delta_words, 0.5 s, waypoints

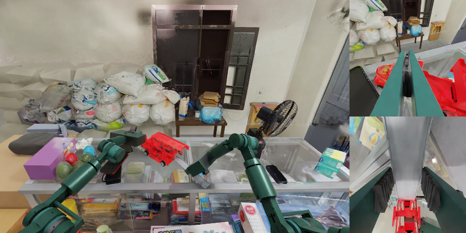R 76 564 596, -46 80 38, -64 -1 -76, 36. L -195 502 808, 29 35 89, 95 0 -31, 0. Base. Camera 614, 0 44 90, 100 0 0

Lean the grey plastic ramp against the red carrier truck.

R left 4 up 4 away 6 tipaway 0 close 5 L right 0 tipaway 0 B500500500
